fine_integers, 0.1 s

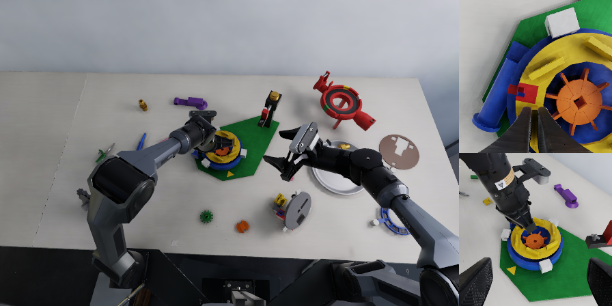R 303 -82 233, 43 75 -50, 87 -50 -1, 79. L 373 116 69, 26 0 -97, 3 -100 1, 5. Camera -17 24 871, 42 2 -91, 5 -100 0
30330,-8207,23343,-20372,-11759,-11761,7921,37332,11577,6916,31131,421,4037,465

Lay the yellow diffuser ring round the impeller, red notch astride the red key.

30330,-8207,23344,-20370,-11758,-11761,7949,37352,11650,6166,31129,311,4035,0
